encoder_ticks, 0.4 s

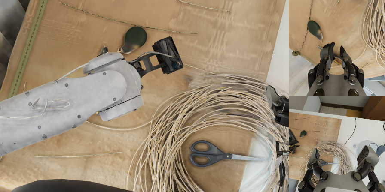R joints -89 -79 92 -127 -76 -4 65, 454 -236 232, 79 14 -59, 18 -98 1, 121. L joints 47 -71 -29 -85 64 2 -73, 438 82 55, 32 -3 -95, -75 -61 -24, 14. Camera 187 -11 1060, 22 6 -97, 25 -97 0
1037,1152,3093,607,1181,2006,2785,121,2579,1243,1719,1086,2776,2066,1212,14

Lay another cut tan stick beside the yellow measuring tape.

1037,1152,3093,607,1181,2006,2785,121,2485,1142,1770,1251,2757,1960,1279,15
